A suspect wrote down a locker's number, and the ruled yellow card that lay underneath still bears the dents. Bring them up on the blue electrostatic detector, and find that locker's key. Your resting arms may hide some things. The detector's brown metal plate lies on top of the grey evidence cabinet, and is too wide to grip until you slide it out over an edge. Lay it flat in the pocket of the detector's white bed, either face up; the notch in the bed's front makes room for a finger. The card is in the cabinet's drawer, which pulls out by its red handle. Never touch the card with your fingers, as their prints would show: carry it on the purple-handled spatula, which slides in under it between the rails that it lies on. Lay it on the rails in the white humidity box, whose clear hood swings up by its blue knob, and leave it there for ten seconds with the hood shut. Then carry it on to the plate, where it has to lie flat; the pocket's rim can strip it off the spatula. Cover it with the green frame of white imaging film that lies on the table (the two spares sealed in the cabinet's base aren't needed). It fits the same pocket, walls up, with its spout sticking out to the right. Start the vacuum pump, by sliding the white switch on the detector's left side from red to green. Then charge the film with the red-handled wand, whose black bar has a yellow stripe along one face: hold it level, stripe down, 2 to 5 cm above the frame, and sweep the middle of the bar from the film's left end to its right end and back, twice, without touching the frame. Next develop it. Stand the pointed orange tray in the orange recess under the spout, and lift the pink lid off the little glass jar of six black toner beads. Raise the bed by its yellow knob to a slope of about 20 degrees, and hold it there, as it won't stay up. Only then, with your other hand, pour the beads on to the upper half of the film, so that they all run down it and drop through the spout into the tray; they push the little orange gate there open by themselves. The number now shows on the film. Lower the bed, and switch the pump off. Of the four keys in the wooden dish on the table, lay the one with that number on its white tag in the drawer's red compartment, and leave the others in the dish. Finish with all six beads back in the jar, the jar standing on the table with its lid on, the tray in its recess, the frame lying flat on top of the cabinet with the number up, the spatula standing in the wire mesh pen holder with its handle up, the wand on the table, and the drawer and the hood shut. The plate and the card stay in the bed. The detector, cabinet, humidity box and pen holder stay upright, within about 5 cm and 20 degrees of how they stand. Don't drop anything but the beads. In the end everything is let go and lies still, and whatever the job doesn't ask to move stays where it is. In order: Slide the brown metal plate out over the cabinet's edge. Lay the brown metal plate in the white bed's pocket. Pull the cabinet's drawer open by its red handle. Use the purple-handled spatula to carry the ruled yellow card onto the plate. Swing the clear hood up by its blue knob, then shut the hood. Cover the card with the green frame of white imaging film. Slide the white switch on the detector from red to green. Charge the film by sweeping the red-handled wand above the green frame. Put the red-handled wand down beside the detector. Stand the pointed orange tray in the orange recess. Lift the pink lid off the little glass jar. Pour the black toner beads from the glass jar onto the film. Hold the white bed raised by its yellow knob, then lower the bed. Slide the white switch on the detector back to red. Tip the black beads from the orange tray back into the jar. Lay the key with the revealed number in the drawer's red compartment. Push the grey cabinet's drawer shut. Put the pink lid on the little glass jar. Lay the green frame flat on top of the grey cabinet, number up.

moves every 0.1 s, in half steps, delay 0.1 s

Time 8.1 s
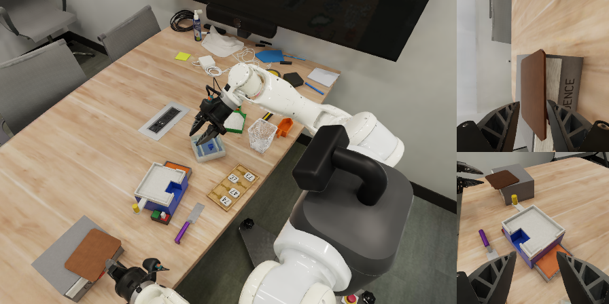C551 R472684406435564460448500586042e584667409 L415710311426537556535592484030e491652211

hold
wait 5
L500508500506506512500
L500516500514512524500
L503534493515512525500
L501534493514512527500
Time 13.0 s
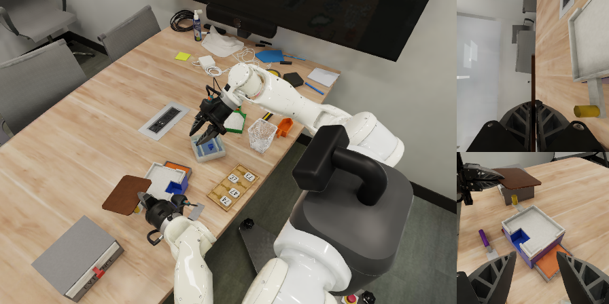C551 R472684406435564460448500586042e584667409 L431692359430522567522597491004e488679238

L537498566499500492497
L537504563499498492497
L537510563499498492497
L533514558496500492497e525528564
L518506532e533524539
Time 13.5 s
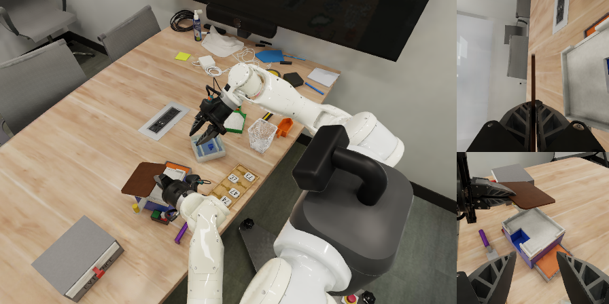C551 R472684406435564460448500586042e584667409 L441693375431529566529595489004e489686255

L511516519501498493497
L509526518498496493497
L512524520498498493497
L511518519498500493497e534516525
L507514513e541518523
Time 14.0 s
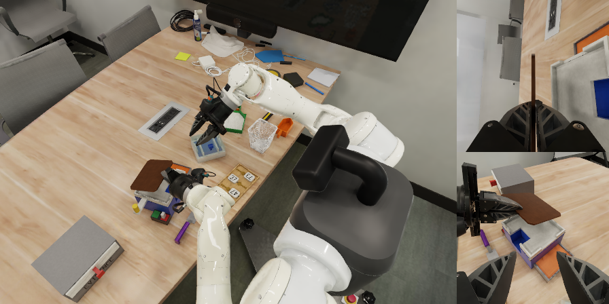C551 R472684406435564460448500586042e584667409 L444698381432534565534593488004e494690263

L505516507499496494497
L503514505
L504510508
L505510509497500497497e529510515
L505510509e535510518
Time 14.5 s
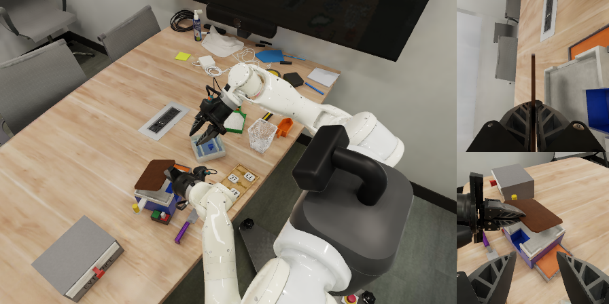C551 R472684406435564460448500586042e584667409 L445701384432536564537592487004e500693267

L502508501
L498504496
hold
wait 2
L500516497
L500534497
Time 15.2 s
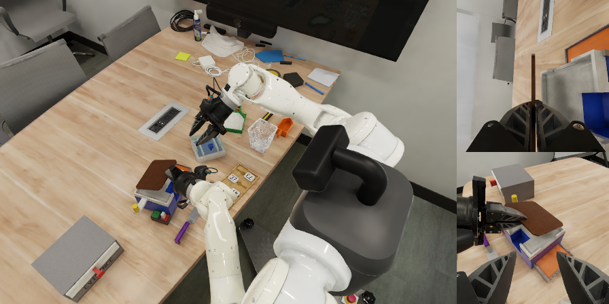C551 R472684406435564460448500586042e584667409 L446702385432537563538592486004e504694268

L503544497
L501536498e527506499
L500520500501500498514e520504501
L498510496501500498511
L498508496498500499507
